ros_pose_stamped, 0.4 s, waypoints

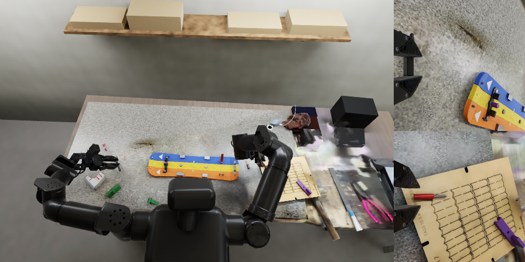R 445 -395 66, -5 -49 -87, -99 14 -2, 26. L 412 462 57, 33 -62 -72, -88 -48 1, 29. Camera -151 -37 1344, 53 2 -85, 5 -100 0
right_pose: {position: {x: 0.4453, y: -0.3948, z: 0.0663}, orientation: {x: 0.632, y: -0.731, z: 0.174, w: 0.187}}
right_gripper: {position: 0.0265}
left_pose: {position: {x: 0.4119, y: 0.4619, z: 0.0573}, orientation: {x: 0.799, y: -0.468, z: 0.321, w: 0.197}}
left_gripper: {position: 0.0294}

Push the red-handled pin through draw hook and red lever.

right_pose: {position: {x: 0.4421, y: -0.4161, z: 0.0373}, orientation: {x: 0.644, y: -0.720, z: 0.173, w: 0.193}}
right_gripper: {position: 0.0276}
left_pose: {position: {x: 0.4120, y: 0.4618, z: 0.0573}, orientation: {x: 0.799, y: -0.468, z: 0.322, w: 0.196}}
left_gripper: {position: 0.0000}
